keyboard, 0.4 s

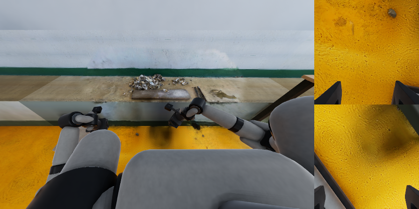R 106 523 346, -35 91 24, 57 0 82, 71. L -347 512 294, -7 92 39, 98 0 18, 46. Base. Camera 612, 0 72 70, 100 0 0

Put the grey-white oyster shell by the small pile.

B 19 0 0.0
